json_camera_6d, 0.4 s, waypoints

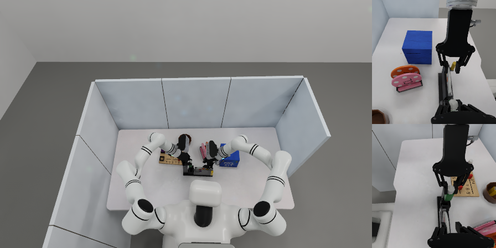R 114 244 1322, -48 48 73, 6 -82 57, 25. L 25 232 1329, 55 49 67, -3 82 -57, 19. Camera 1381, -2 -57 -82
{"right": {"position": [0.114, 0.244, 1.322], "rotation": [-0.875, -0.316, -0.367, 0.056, -0.820, 0.570], "gripper": 0.025}, "left": {"position": [0.025, 0.232, 1.329], "rotation": [0.833, -0.299, -0.466, -0.027, 0.818, -0.574], "gripper": 0.019}}

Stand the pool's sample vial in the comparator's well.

{"right": {"position": [0.115, 0.245, 1.322], "rotation": [-0.875, -0.313, -0.369, 0.053, -0.819, 0.571], "gripper": 0.026}, "left": {"position": [0.030, 0.240, 1.334], "rotation": [0.831, -0.279, -0.481, -0.055, 0.819, -0.571], "gripper": 0.000}}
